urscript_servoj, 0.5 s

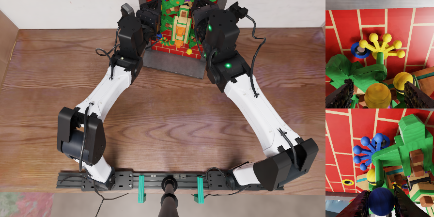R joints 24 91 87 1 14 81, 488 -84 421, 99 15 -7, -4 -19 -98, 23. L joints -21 104 83 22 5 -89, 541 40 355, 91 -41 1, -2 -3 100, 49. Camera 0 21 873, 34 1 -94, 0 -100 -1
servoj([0.4256, 1.5877, 1.5153, 0.0149, 0.2459, 1.4168]) # right
rq_move(191) # right
servoj([-0.3676, 1.8167, 1.4449, 0.3766, 0.0840, -1.5570]) # left
rq_move(122) # left

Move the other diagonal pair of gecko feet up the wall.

rq_move(222) # right
servoj([-0.3675, 1.8173, 1.4418, 0.3720, 0.0842, -1.5599]) # left
rq_move(218) # left
